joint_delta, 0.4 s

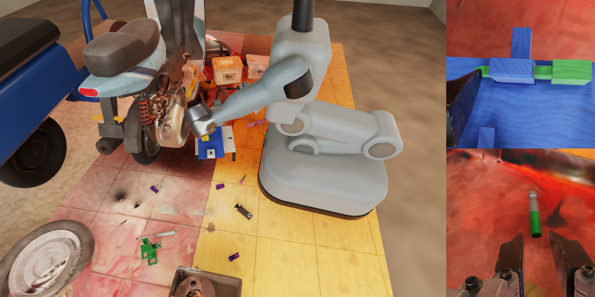R joints -72 52 4 60 75 23 33, 332 -615 15, 50 -64 -58, -79 -62 0, 21. L joints 1 -72 89 -88 -72 17 -23, 391 -131 128, 32 -52 -79, -91 -41 -10, 84. Camera 63 880 1126, 16 -63 -76, -97 -25 0

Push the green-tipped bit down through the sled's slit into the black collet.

R511503501481502497488499 L500500500500500500500501
